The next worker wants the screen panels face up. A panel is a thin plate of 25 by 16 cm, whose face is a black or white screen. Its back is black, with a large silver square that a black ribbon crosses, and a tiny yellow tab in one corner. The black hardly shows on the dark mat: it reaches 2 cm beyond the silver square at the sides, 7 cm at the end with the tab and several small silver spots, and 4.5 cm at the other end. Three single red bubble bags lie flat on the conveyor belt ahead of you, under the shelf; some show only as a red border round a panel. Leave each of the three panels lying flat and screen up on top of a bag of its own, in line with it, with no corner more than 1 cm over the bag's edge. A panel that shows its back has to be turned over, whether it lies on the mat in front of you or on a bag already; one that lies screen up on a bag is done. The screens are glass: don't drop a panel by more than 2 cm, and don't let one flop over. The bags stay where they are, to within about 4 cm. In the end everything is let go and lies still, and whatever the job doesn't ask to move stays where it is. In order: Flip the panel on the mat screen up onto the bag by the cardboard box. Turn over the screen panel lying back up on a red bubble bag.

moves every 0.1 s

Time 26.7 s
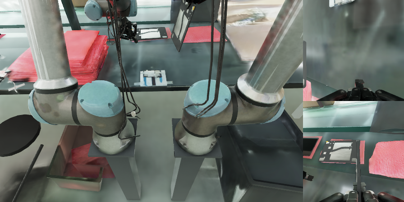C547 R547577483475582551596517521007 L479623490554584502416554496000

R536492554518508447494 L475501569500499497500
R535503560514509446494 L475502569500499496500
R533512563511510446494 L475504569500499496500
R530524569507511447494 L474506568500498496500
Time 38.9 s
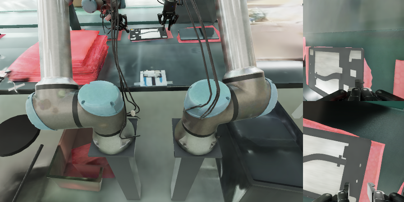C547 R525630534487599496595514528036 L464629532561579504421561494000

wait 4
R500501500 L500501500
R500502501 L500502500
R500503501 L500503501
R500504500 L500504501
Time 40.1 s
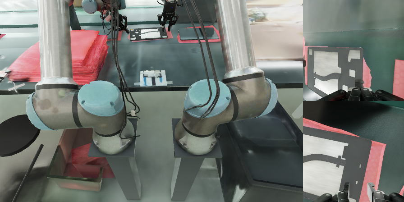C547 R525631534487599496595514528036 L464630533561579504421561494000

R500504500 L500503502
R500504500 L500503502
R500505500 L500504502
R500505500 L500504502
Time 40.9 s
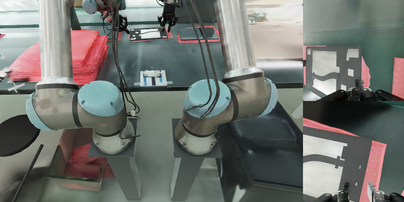C547 R525633534487599496595514528036 L464632533561579504421561494000

R500505500 L499503502
R500505500 L499504502
R500505500 L499504502
R500505500 L499504502
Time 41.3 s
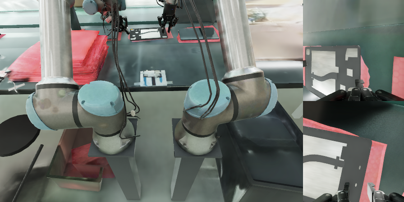C547 R525634534487599496595514528036 L464633534561579504421561495000

R500504500 L499503502
R500504500 L499503502
R500504500 L499503501
R500504500 L499503501
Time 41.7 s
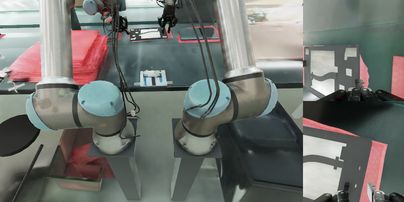C547 R525635534487599496595514528036 L464633534561579504421561495000

R500504499 L499503501
R500504499 L499503501
R500503499 L499503501
R500504500 L500503501
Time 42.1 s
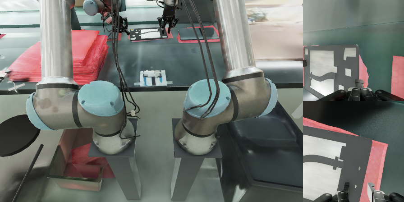C547 R525635534487599496595514528036 L464634534561579504421561495000

R500504500 L500504501
R500503500 L500503501
R500504500 L500503500
R500500500 L500500500
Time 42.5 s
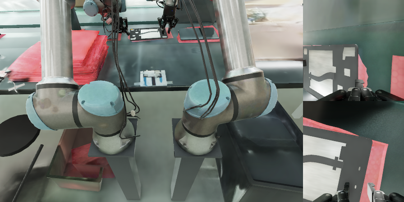C547 R525636534487599496595514528036 L464635534561579504421561496000

hold
R500499499
R500498499
R501497499
R501496499
R501496499
R501496499
R501496500
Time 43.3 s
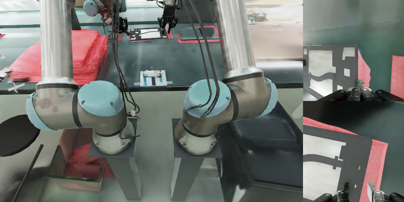C547 R525636534487599496595514528036 L464635534561579504421561495000

R500496500 L500501500
R500497500 L499501500
R500498501 L499502500
L499503500
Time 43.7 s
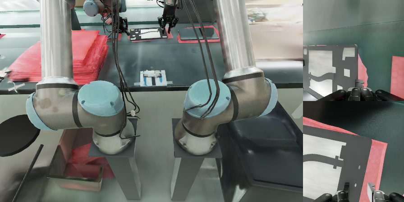C547 R525635534487599496595514528036 L464635534561579504421561495000

L499504500
L499504500
L499505500
L499506500
L500506500
L500507500
L500500500
hold
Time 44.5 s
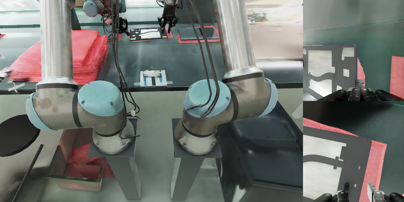C547 R525635534487599496595514528036 L464635534561579504421562496000

L500499499
L500498499
L500497500
L499498500
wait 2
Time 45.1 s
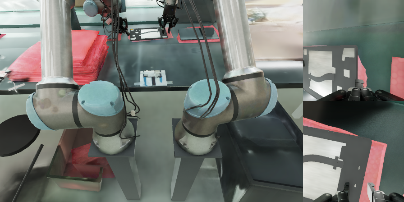C547 R525635534487599496595514528036 L464635534561579504421561495000

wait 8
R500502499 L501501500
R500504499 L501502500
R500504500 L501502500
R498503500 L501502500
R497502500 L501502500
R496502499 L501502500
R495501499 L501502499
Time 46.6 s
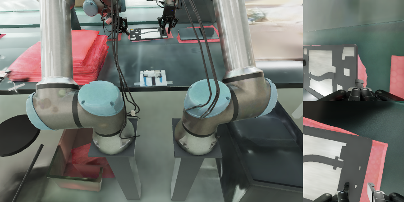C547 R525635534487599496595514528036 L464635534561579504421561496000

R495501499 L501502499
R495501499 L501502499
R496500500 L501502499
R496500500
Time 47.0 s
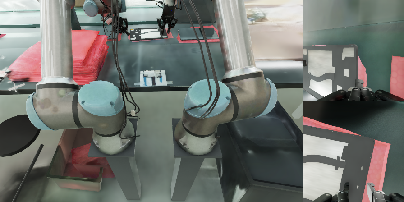C547 R524636534487599496595514528036 L464635534561579504421561496000

R495500500
R495500500
R495500500
R495500500
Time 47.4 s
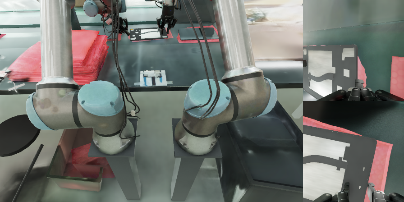C547 R523636534487599496595514528036 L464635534561579504421561496000

R495500500
R496500500
R495500500
R495500499
R494500499
R493500499
R493500499
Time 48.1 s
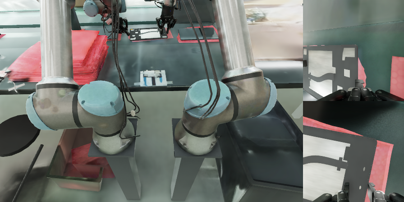C547 R523636534487599496595513527037 L464635534561579504421561496000

R494500499
R494500499
R494500499
R494500499
R494500499
R494500499
R494500499
R494499499
R494498499
R494495499499499506500
R494493499497499511500
R494491499499498518500
R495490500501498523500
R496490500506498526500
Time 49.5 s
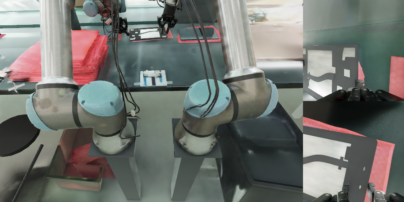C547 R522634533476597495593525527037 L464635534561579504421561495000

R496491500510497527500
R497491499514497527500
R497490499517496526500
R497490499521497523500
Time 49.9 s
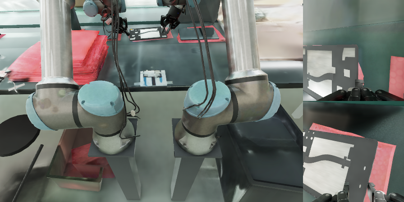C547 R522633533456590504585541532037 L464635534561579504421561495000

R496491499523498521500
R496491498525499519500
R496492498527500517500
R496492498528502515500 L502500500
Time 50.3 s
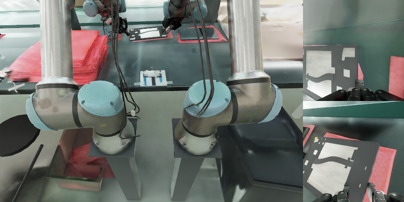C547 R523633534443579521579546542037 L464635534561579504421561495000

R495493498529504513500 L502500500
R495493499525508511500 L502500500
R494495500521512509500 L502500500
R494495501512517508500 L502500500
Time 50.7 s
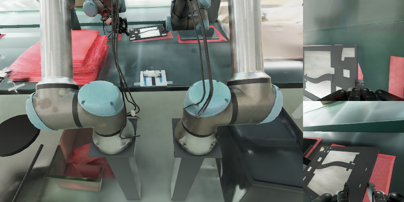C547 R522631534438567541578543546037 L463635534561579504421561495000

R494495503505521508500 L502500500
R494495504496523509500 L502500500
R495495504490523510500 L502500500
R495494504486521512500 L502500500
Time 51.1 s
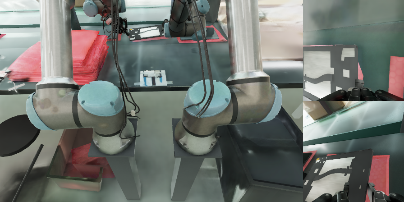C547 R522630535443563552582549531037 L463635534561579504421561495000

R496493503483518514500 L502500500
R496491503483515515500 L502500500
R497492503484512516500 L502500500
R497491503486510515500 L502500500
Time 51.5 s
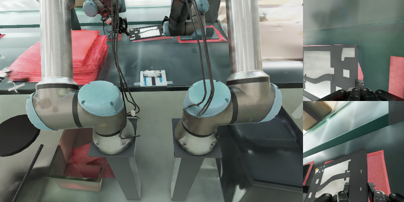C547 R522629535442564551578561512037 L463635534561579504421561495000

R497491502490506512500 L502500500
R497493501494503509500 L502500500
R498494501497501506500 L502500500
R499495500498500504500
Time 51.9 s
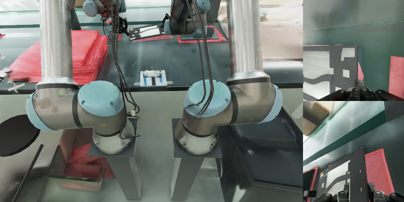C547 R521628536439562550573568505037 L464635534561579504421561495000

R499495500499500503500
R499495500
R499495500500499503500
R499495501
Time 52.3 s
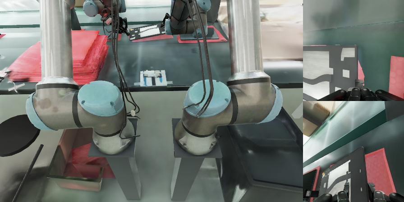C547 R521627536438561549572570504037 L464635534561579504421561495000

R500494501500499503500
R500495501
R500495501500499503500
R500495501
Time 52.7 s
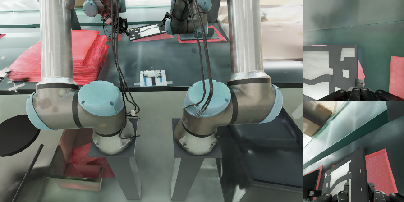C547 R521625536436560548570571505037 L464635534561579504421561495000

R500496501
R500498500
hold
hold
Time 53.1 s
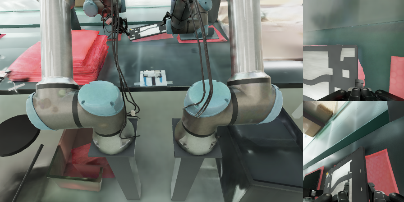C547 R521625536435559548569572505037 L464635534561579504421561495000

hold
R499493501500500502500
R498487501500500504500 L500500500
R497482501500500505500
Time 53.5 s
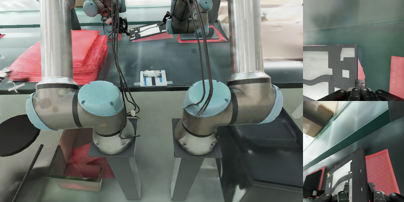C547 R520624536434558548568573505037 L464635534561579504421561495000

R495479500498499506500
R493476500497497506500
R491475499496496505500
R492479499496496504500
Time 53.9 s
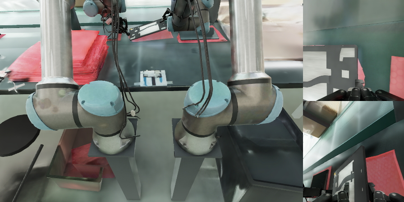C547 R519619536430556545564576505037 L464635534561579504421561495000

R490479499496495504500
R489480499496494504500
R487479499495494504500 L499500500
R488481499496494503500
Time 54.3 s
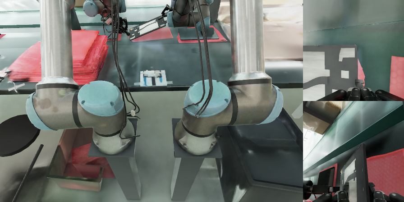C547 R516615535427555540561579504037 L464635534561579504421562495000

R486481499495494503500
R485481499495494503500
R483481498495493503500
R485484499496494503500 L498500500
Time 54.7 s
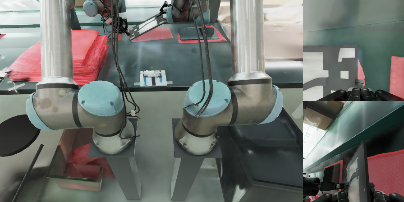C547 R513611535423554534559581504037 L464635534561579504421562496000

R484484498496493502500
R483484498495493502500
R482484498495493502500
R482483498494491502500
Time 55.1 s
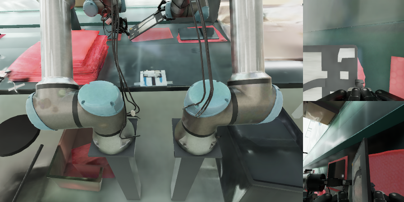C547 R509608535420554527557582504036 L464635534561579504421562496000

R482482499493490502500
R487487499495492501490
R492492499497494501490
R497498500498497500480 L497498501
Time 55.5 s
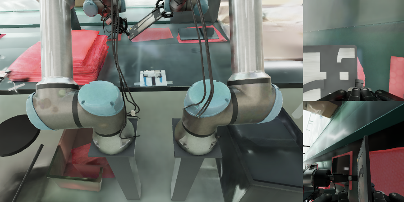C547 R506604535418554519555583504032 L464635534561579504421562496000

R500502500499498500480 L495496500
R502505500499499500478 L492493500
R503506500500499500480 L490491500
R503505500500500500488 L491491500
